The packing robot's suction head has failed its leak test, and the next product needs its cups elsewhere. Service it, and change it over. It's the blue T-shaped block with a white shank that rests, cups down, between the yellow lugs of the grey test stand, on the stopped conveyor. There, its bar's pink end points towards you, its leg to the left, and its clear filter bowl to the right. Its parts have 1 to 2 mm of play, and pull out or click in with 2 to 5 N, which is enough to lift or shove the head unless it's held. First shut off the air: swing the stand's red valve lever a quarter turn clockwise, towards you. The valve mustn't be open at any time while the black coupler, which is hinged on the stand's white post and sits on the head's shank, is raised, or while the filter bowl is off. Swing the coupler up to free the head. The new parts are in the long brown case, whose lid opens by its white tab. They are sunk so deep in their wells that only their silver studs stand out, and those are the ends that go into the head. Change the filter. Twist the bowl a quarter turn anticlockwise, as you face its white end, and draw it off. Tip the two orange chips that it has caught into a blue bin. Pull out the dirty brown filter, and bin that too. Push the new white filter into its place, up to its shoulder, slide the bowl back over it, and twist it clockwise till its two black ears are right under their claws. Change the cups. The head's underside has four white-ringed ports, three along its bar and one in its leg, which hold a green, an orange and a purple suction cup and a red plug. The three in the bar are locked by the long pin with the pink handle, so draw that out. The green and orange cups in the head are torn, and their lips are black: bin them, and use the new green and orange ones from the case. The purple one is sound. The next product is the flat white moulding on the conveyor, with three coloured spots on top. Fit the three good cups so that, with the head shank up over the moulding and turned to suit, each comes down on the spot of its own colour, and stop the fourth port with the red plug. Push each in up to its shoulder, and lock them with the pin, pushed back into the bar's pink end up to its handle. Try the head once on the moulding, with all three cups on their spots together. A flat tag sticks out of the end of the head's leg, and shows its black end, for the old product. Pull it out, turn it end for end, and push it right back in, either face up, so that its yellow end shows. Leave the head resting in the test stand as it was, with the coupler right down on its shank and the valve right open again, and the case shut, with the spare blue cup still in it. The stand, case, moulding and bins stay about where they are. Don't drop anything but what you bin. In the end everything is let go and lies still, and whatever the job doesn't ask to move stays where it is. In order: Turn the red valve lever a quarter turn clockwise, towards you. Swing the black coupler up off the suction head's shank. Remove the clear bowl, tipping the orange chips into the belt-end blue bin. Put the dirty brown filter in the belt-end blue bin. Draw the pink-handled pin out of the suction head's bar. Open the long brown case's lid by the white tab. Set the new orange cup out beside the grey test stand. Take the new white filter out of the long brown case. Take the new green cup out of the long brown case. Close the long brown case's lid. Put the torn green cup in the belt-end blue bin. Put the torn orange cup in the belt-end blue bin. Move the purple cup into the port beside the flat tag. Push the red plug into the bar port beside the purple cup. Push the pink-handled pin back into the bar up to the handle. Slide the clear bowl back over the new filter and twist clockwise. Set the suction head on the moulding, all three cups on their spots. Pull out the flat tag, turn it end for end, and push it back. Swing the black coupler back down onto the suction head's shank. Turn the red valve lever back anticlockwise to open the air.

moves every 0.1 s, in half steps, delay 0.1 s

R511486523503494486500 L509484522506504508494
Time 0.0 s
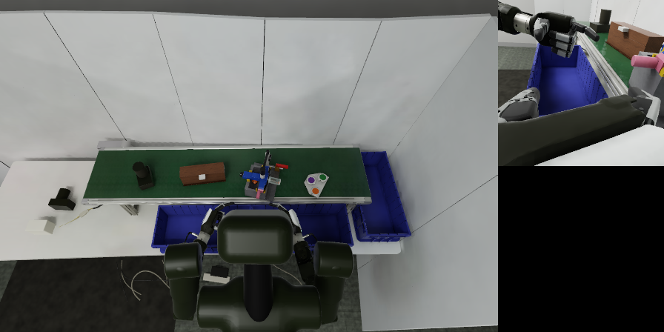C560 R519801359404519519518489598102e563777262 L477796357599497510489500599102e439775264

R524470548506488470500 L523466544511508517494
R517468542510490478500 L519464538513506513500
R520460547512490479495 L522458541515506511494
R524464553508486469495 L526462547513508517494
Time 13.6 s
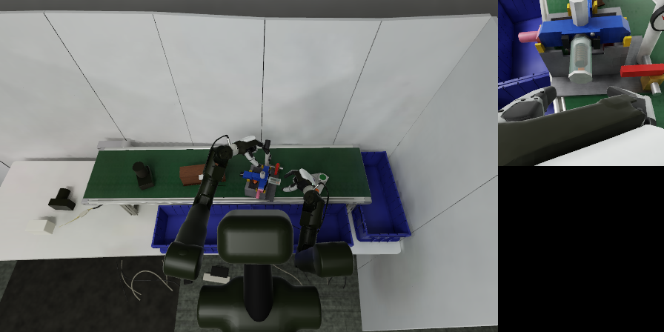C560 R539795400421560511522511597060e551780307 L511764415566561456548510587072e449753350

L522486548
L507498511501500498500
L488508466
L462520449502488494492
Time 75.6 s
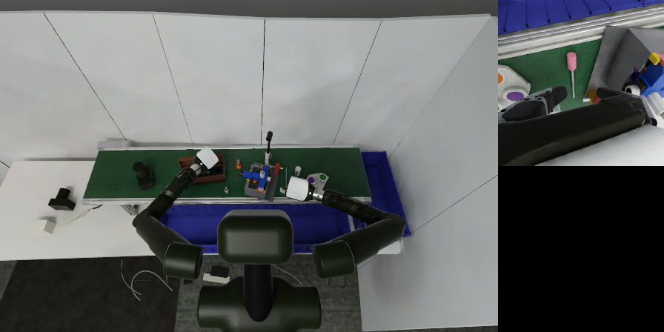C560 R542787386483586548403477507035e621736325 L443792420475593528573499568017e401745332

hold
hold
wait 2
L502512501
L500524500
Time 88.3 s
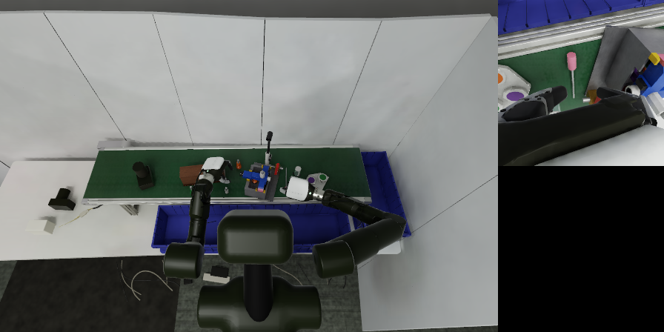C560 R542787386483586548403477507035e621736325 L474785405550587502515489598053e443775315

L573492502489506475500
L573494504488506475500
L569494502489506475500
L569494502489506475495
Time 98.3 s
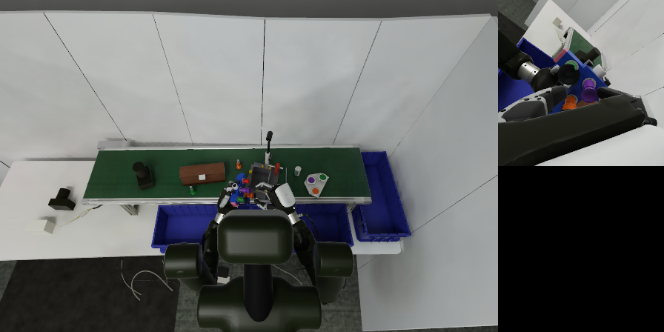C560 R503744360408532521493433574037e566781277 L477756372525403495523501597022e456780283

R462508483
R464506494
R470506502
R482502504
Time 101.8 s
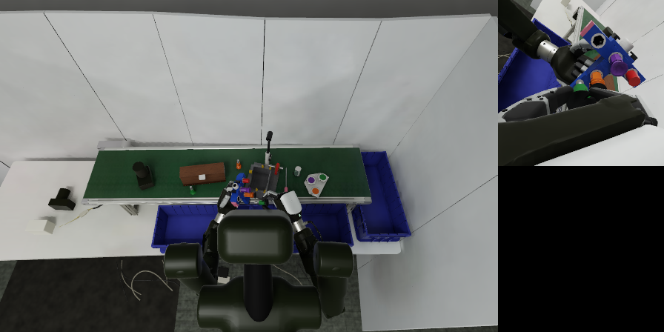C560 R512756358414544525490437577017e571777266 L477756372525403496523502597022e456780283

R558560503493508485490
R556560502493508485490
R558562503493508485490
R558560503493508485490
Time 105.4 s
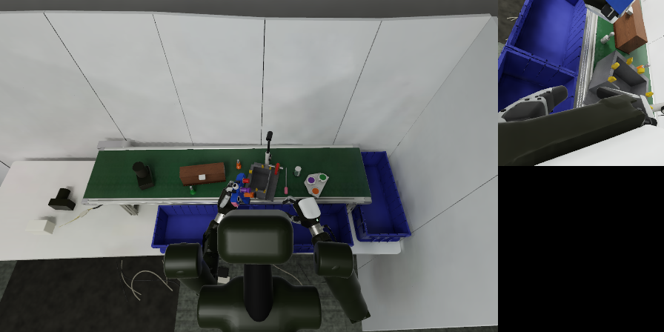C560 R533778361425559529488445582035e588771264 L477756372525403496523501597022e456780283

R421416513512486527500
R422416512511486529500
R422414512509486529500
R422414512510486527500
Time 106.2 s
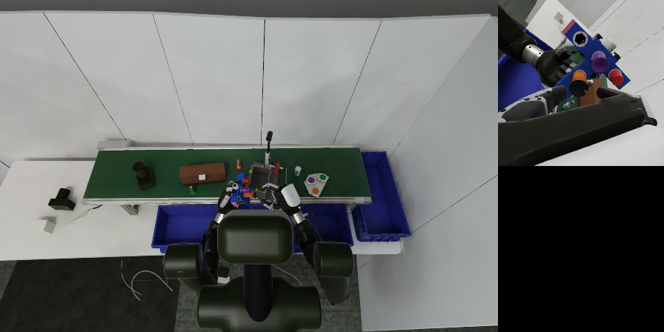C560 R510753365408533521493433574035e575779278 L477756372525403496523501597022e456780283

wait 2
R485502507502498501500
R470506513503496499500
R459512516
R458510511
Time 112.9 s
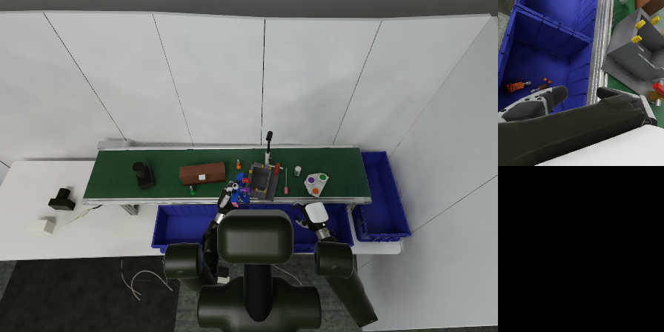C560 R547791360439572532486450586035e593767260 L477756372526403496523502597022e456780283

hold
hold
R471468505501494509500
R444436509505490516500
R427416511509488522500
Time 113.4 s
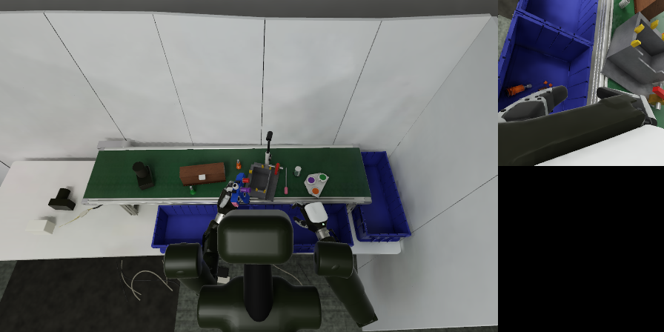C560 R545789360436570531486450585035e593768261 L477756372526403496523502597022e456780283

R425412515511488523500
R425414515509486522500
R425412515509486522500
R425412515509488522500
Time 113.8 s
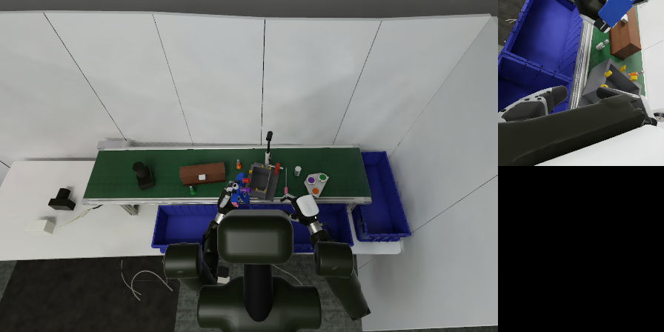C560 R531773362424559529487443581035e588772266 L477756372526403496523502597022e456780283

R423412514509486524500
R424412512509486524500
R426412513509486524500
R424410512509486524500
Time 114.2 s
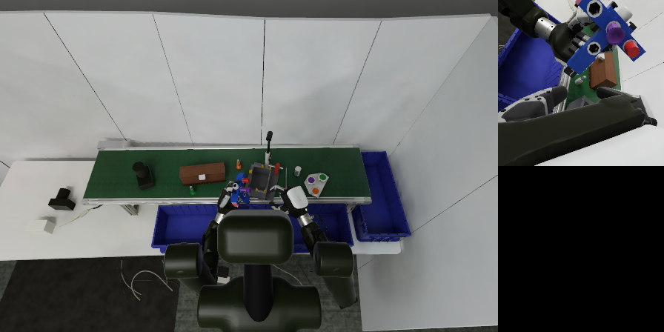C560 R517757365414545524489437577035e580777276 L477756372526403496523502597022e456780283

R426410513509486522500e419526559
R451440507507492515500e440516534
R482472504504498508500
R499494502
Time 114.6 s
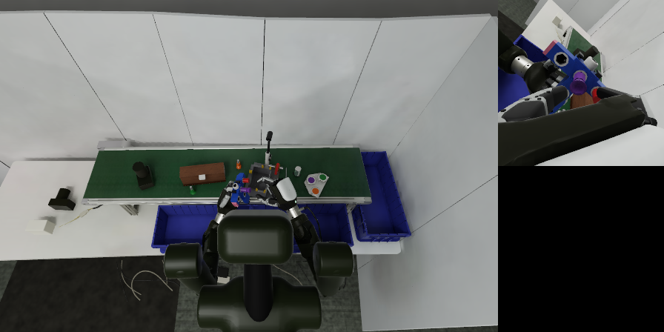C560 R505744366407532520492433573035e569781284 L477756372526403496523502597022e456780283

hold
hold
R485504506500498500500
R469510511501496498500
R462514512
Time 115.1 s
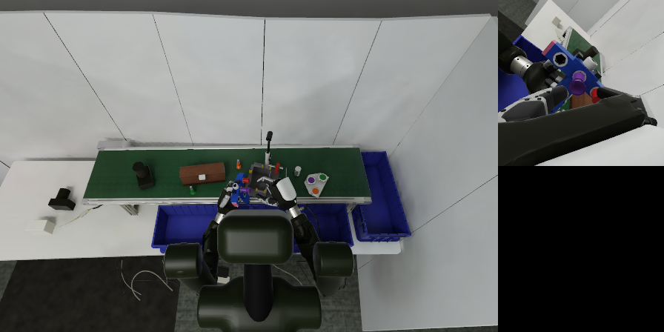C560 R504744367408533519492433574035e568781285 L477756372526403496523502597022e456780283

R461508508
R468506506e461504502
R480502502e471502499
R485504501
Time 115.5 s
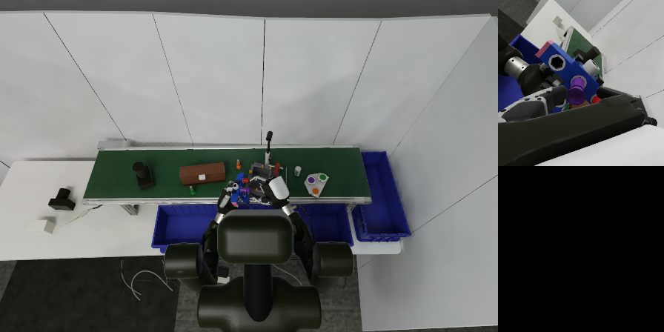C560 R498746368407533519491432573035e563782287 L477756372526404496522502597022e456780283

R484508503
R484508505
R482510504 L505498498
R478514503 L505498498
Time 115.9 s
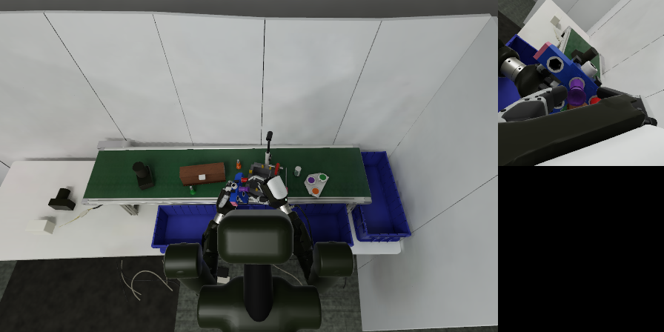C560 R497746369407532520492432572035e561782287 L476757372526403497521502598022e456780283

R476514502 L508496496
R481514500 L512496496
R486512497 L515494494504506499490
R486512497 L517494493504506499490
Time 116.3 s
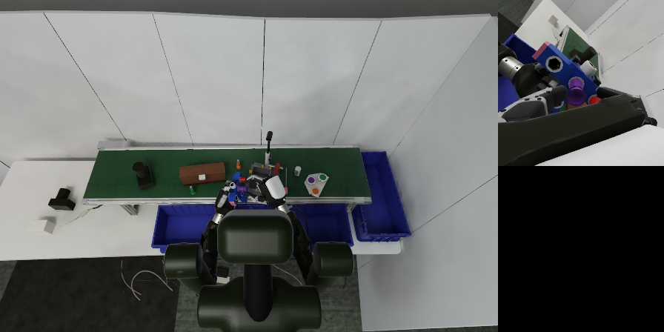C560 R495746370407532521493431572035e559782287 L474757373526403498520503598022e455780283

R486510497496496499461 L517492493504506499490
R488510498496496499461 L517492493504506501490
R496502501500500500491 L510494497
hold
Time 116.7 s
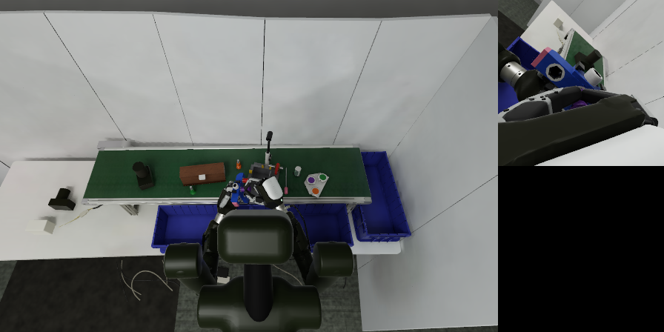C560 R492748369407533517490432573000e558782287 L477757372526404495523502597022e456780283

R501502503
R501502503
R501504503
R501502503
R502502501
hold
R502502501498500499536
R502500501500500500536
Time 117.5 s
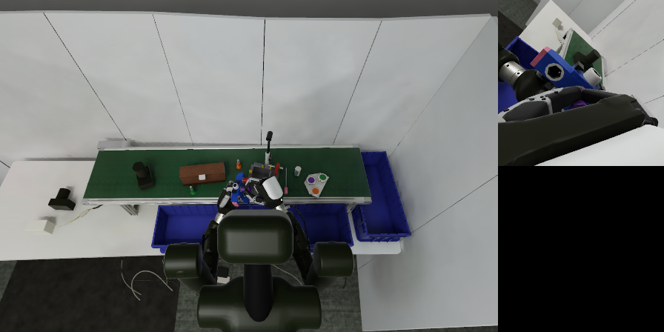C560 R493747369407532518491432572006e558782287 L477756372526404496522502597022e456780283

R500504500498500499520
R497500497500498500506
hold
hold
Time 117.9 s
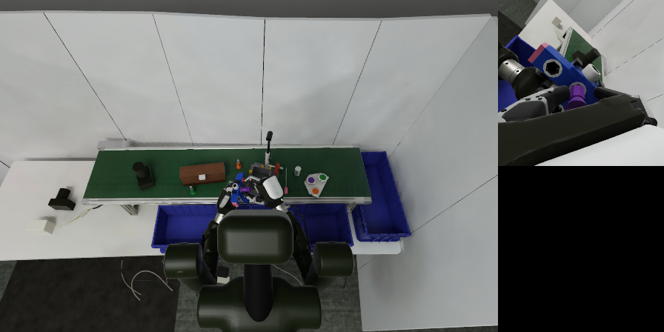C560 R493748370407533519491432573029e558782287 L477756371526404495523501597022e456780283

hold
R498504499
R497510501
R499510502
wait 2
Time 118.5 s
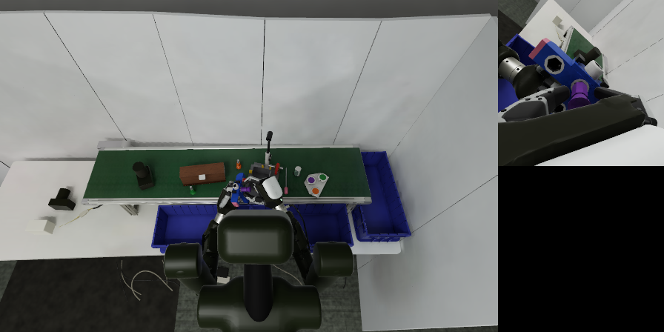C560 R492749370407533518490432573030e558782287 L477756371526404495523501597022e456780283

R501496498501500503467
R500496500501500503467
R500498500501500503489
R500498500501500503489
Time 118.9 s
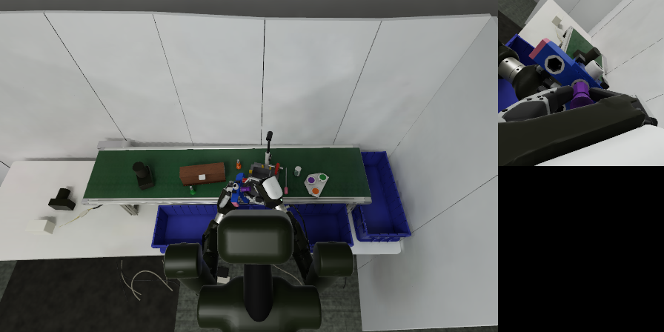C560 R493749370407532519491432573017e558782287 L477756371526404495523501597022e456780283

R500498500500500500489
hold
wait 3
R514494496
R528490493
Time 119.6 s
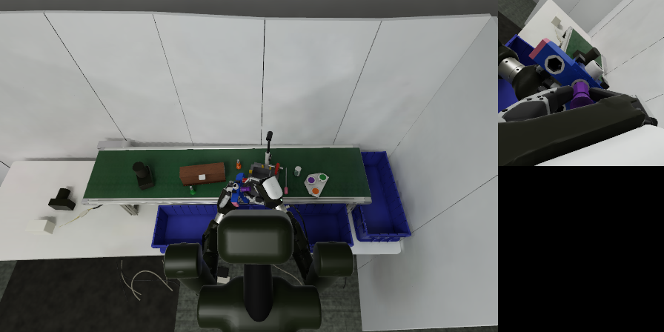C560 R493749370407532518491432573017e559782287 L477756371526404495523501597022e456780283

R535486491
R539482492 L492502504
R542480493 L485502506
R546480495 L483502507
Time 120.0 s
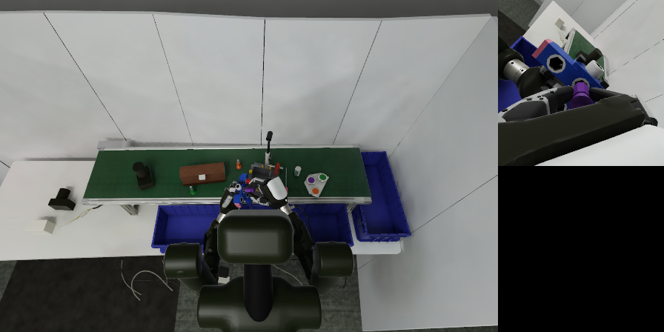C560 R498747368407532517490432573017e563782286 L479755371525403494525500597022e456780283

R531512496 L496500501
R521538501
R512542502
R512536502
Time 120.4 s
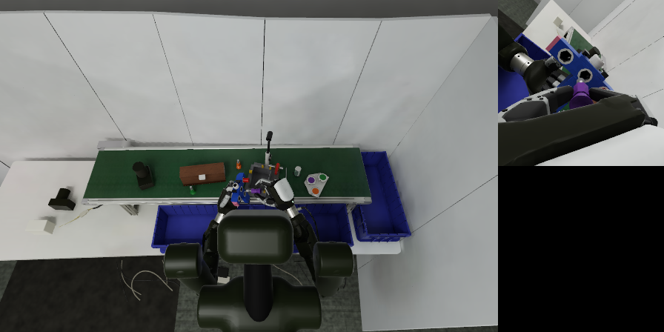C560 R503749367407532518491431572017e568781284 L477756372526403496523502597022e456780283

R510530501
R510526501
R508524501
R508520501
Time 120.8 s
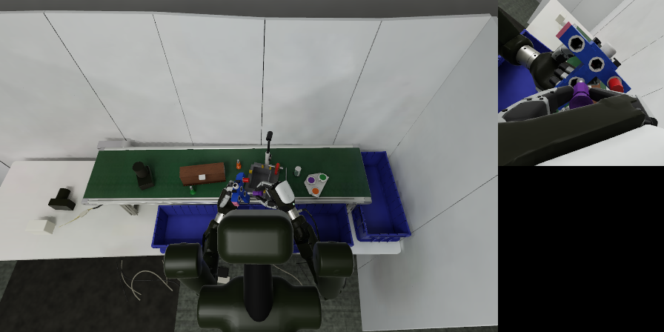C560 R505754367407532518490432572017e570781282 L477756372526403495523501597022e456780283

R506516502
R499512504
R492508504e506500506
R492506504e508500509
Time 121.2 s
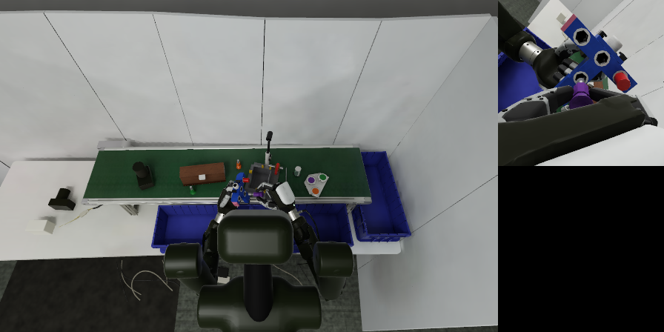C560 R505756367407532518491432573017e571780281 L477756372526403495523501597022e456780283

R493506502
R499504504
R501502503
hold
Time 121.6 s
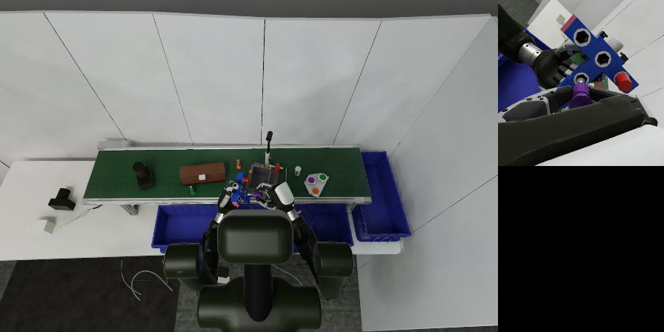C560 R504757367407532518491432573017e571780282 L477756372526403495523501597022e456780283

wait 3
R495504502
R488506504
R488504504498498499490
R487502502
R485502501
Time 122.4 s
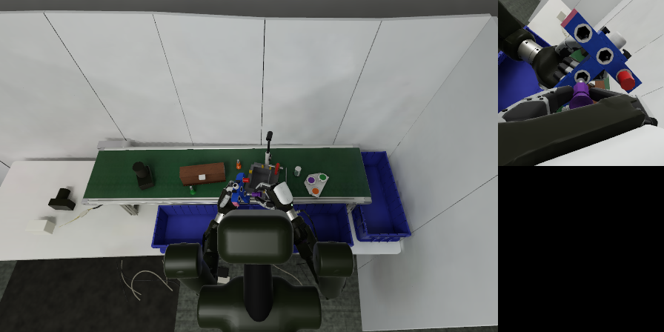C560 R503758368407533518490432573017e571781282 L477756372526403495523501597022e456780283

R485504501
R487504502
R487504502
R487504502
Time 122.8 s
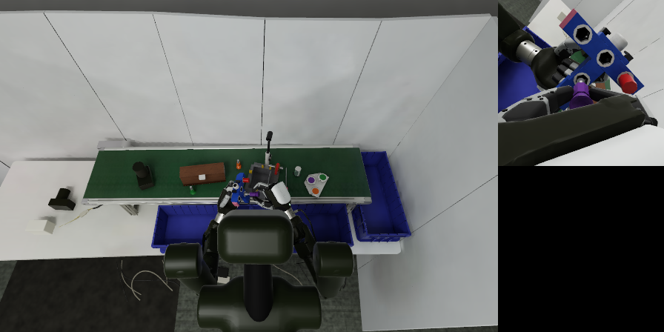C560 R501759369407533518490433573017e569781283 L477756372526403495523501597022e456780283

R487506502e499500508
R485506501e499500508
R487504502
R486506504
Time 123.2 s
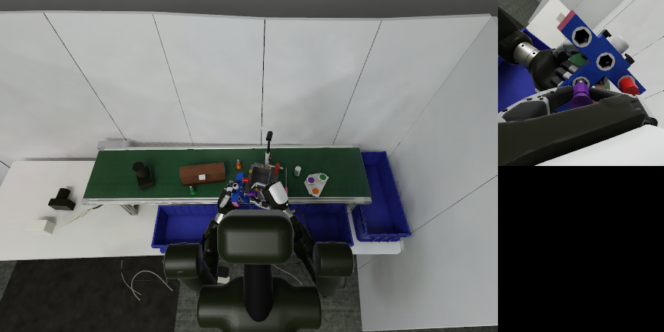C560 R499759369407533518490433573017e568781284 L477756372526404495523501597022e456780283

R486508504
R487506502
R487506502
R484508503
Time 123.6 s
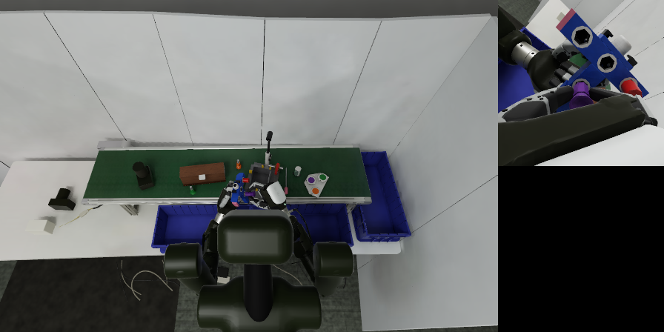C560 R497760369407533518490432573017e567781285 L477756372526404495523501597022e456780283

R486508504
R487508502
R484508503
R484508503 L504500499
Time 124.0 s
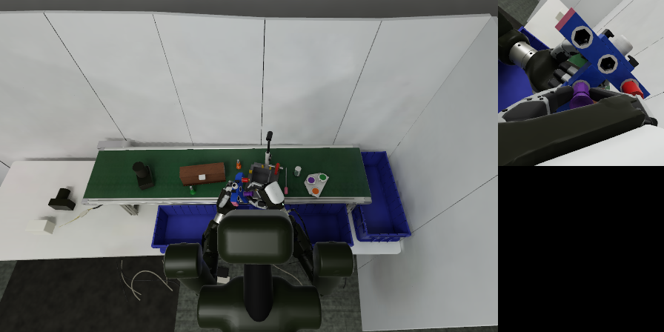C560 R495760370407532518491432573017e565782285 L476756372526404496522502598022e456780283

R487508500 L505500498
R500500500500500500490 L508498496
R500500500 L510498497
L510498497
L510498497
L508498496
L508498496
R501502498 L508498496
R503500499 L508498496
R503500499498500499528 L508498496
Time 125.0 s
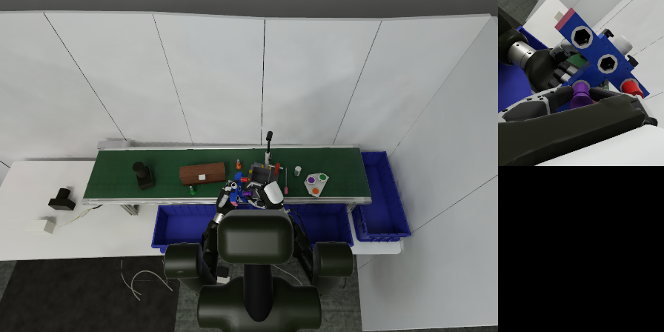C560 R494760370407532519491432573017e565782286 L476756372526403496521502598022e455780283

R501500498498500499528 L506500496
R500502500498500499515 L505500498
R500502500500498500505 L492504504
L492504504
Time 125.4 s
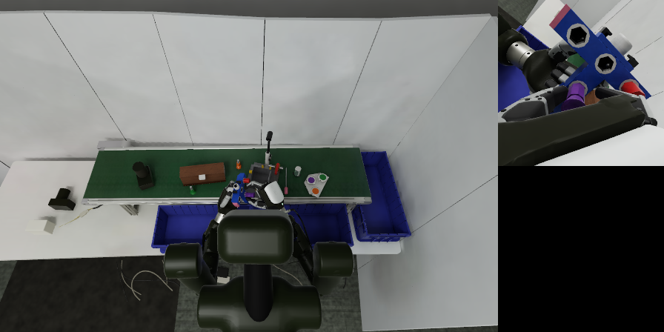C560 R495760370407533519491432573032e565782285 L478756371526404494524500597022e456780283

L494502504
L497502503
R521492494
R544484488
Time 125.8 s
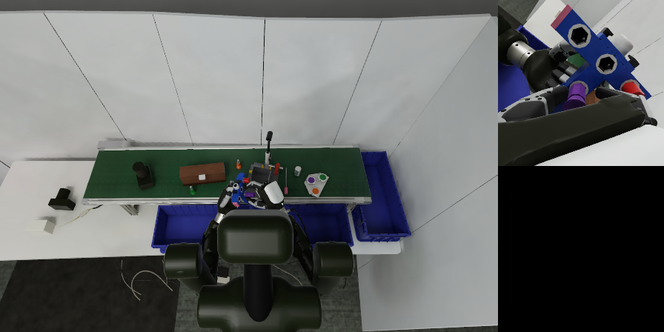C560 R495760370407533518490432573032e566781286 L478756371526404495523501597022e456780283

R558474492
R558472497
R538462517
R524452540500500500500
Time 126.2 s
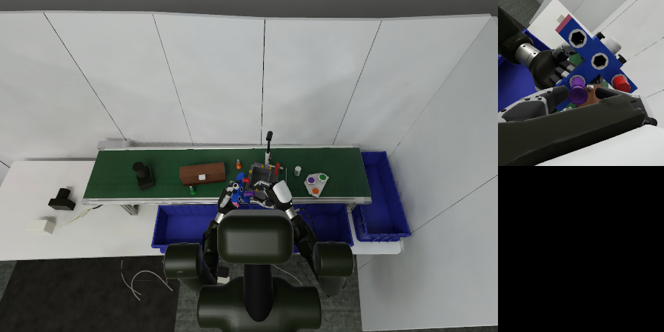C560 R503756369407533517490432573032e572780286 L478756371526404495523501597022e456780283

R510442552500496500496
R506434557504494501500
R505454535
R503478516
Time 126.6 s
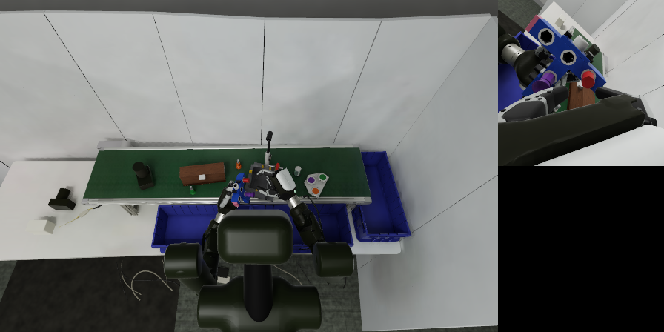C560 R506746378406532514488433573032e574780296 L477756372526404495523501597022e456780283

R501496503
hold
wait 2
R492504499498504499500
R482508496499506497500
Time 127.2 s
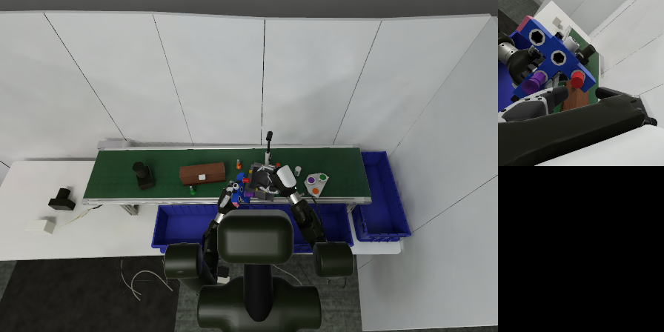C560 R506745379407532516489432573032e574780299 L477756372526404495523501597022e456780283

R469510498
R465508499
R469508504
R484504505
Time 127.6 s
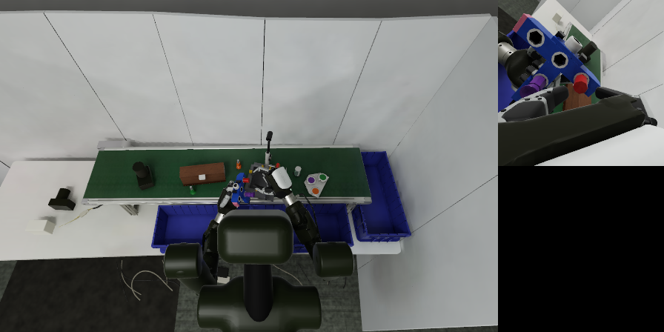C560 R501747379407534517489433574032e570781299 L477756372526404495523501597022e456780283

R486502504e476504496
R486502504e474504495
R484502503
R486506504
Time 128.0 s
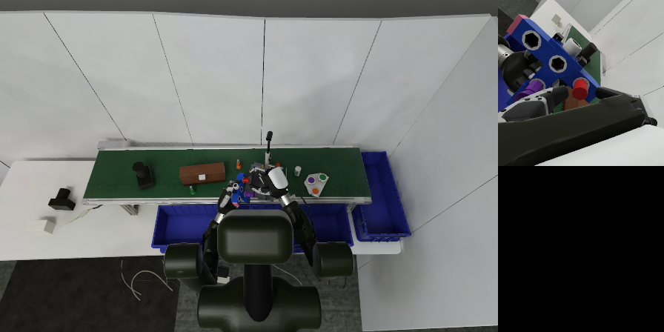C560 R498748379407533516489433574032e566781299 L477756372526404495523501597022e456780283

R486504504
R484502503
R489500502
R494498500
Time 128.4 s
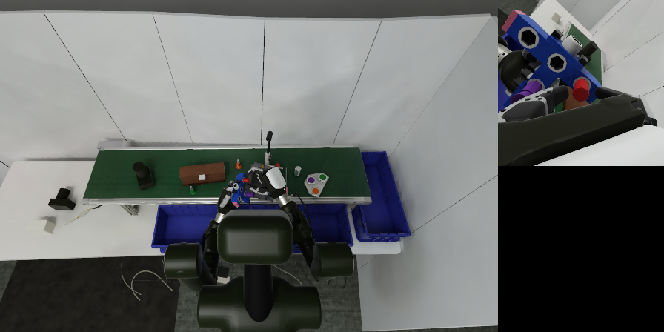C560 R496750380407534517489434574032e564781299 L477756372526404495523501597022e456780283

R497498501
R499496502502500501469
R499496502502500501469
R500496500502500501488
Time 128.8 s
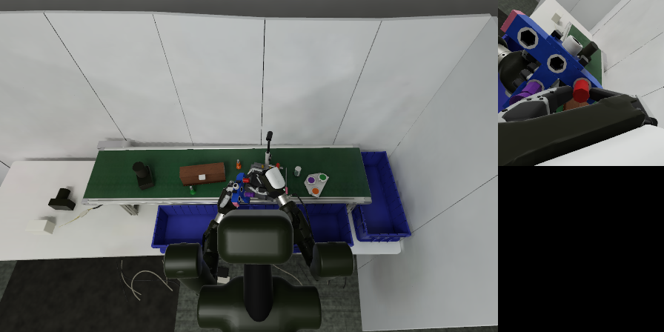C560 R496750380407534516489434574018e564781299 L477756372526404495523501597022e456780283

R498498499502500501488
R500498500502500501488
hold
hold
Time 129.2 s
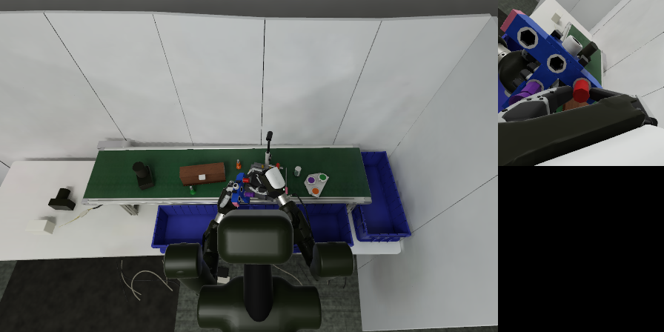C560 R495750380407533517489433574018e564781299 L477756372526404495523501597022e456780283

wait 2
R513494498
R527488494
R535484491
R541482493
R539484492 L497504501
R537484491
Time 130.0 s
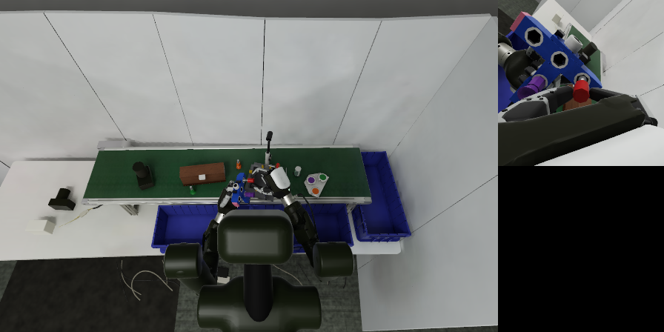C560 R501747379407533517489433573018e568781298 L477756371526404495523501597022e456780283

R518496477
R503504465
R495508466e486504461
R493510470e483504464
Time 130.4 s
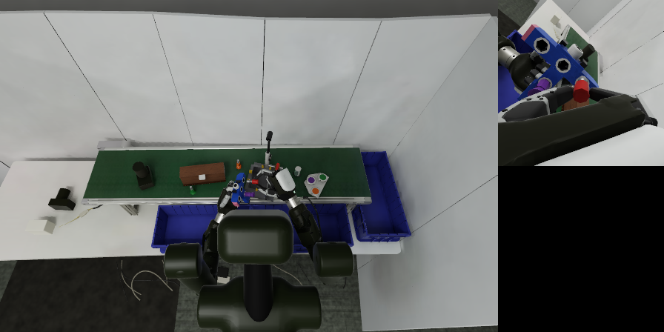C560 R505744375407532517490432572018e571781294 L477756372526404495523501597022e456780283

R494506473
R498504476
R496506480
R496506482
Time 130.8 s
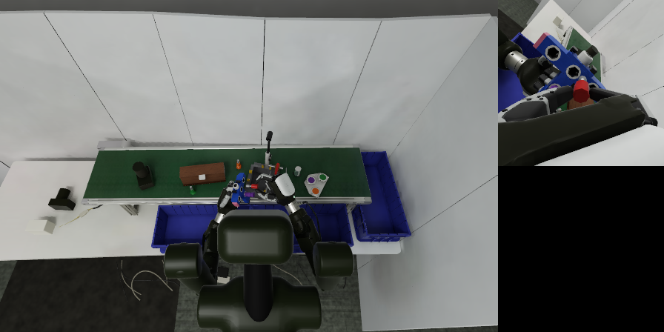C560 R504745371407533518490432573018e569781289 L477756372526404495523501597022e456780283

R494504485
R490506492
R486508497
R488508498
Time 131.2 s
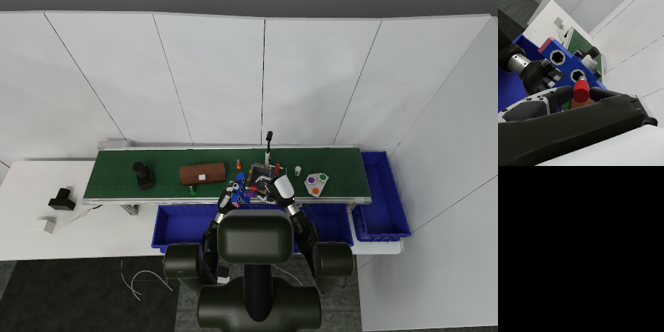C560 R503745369407533518490432573018e568781287 L477756372526404495523501597022e456780283

R494506500e485502495
R498504499e487502495
R500506500
R502506501
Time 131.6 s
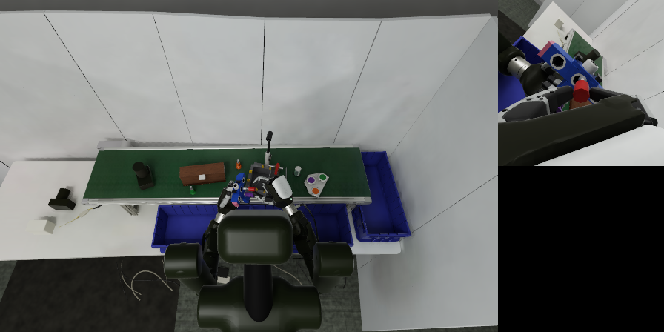C560 R501745368407532517490432573018e566782287 L477756372526404495523501597022e456780283

R500506500
R500506500
hold
hold
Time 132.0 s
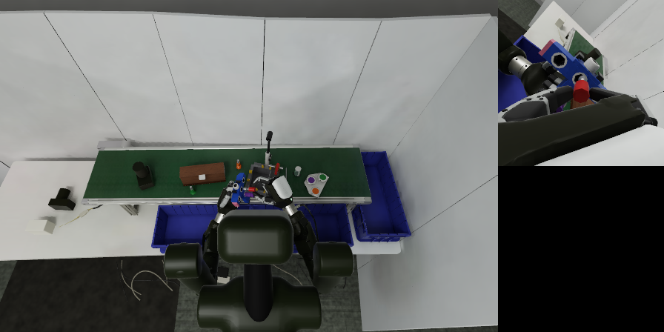C560 R501746368407533517489432573018e566782287 L477756372526404495523501597022e456780283

hold
hold
R494500500
R489502502501498498490
R489502501
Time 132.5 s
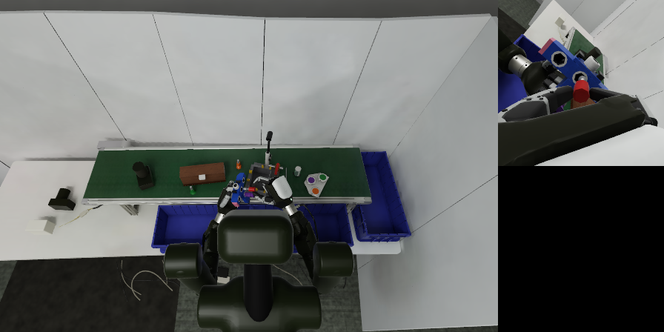C560 R501746369407533517489433573018e565782287 L477756372526404495523501597022e456780283

R489504501
R485502501
R485500501
R485500501
